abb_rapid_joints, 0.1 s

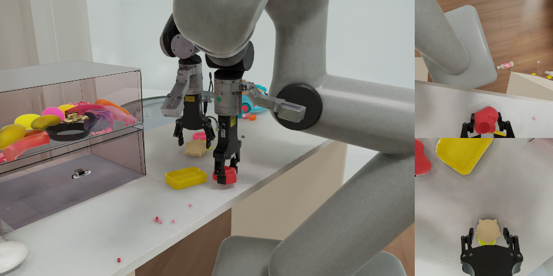R joints 67 14 -113 -94 83 68 -18, 245 -22 36, -2 -7 -100, 100 -9 -1, 69. L joints -28 48 91 -121 70 -22 -73, 127 141 30, -1 -1 -100, 27 96 -1, 50. Camera -4 907 380, 21 -92 -33, -97 -22 0
T_ROB_R: MoveAbsJ [67.4,14.1,-112.9,-94.3,82.8,67.9,-18.2], vmax, fine, tool0;
T_ROB_R: g_MoveTo 69.2;
T_ROB_L: MoveAbsJ [-28.3,48.3,90.7,-120.7,70.2,-21.8,-72.8], vmax, fine, tool0;
T_ROB_L: g_MoveTo 50.5;

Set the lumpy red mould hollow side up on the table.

T_ROB_R: MoveAbsJ [71.5,11.7,-118.7,-93.7,87.3,62.6,-18.5], vmax, fine, tool0;
T_ROB_R: g_MoveTo 69.4;
T_ROB_L: MoveAbsJ [-30.9,47.9,93.8,-120.1,69.9,-20.3,-71.9], vmax, fine, tool0;
T_ROB_L: g_MoveTo 40.4;
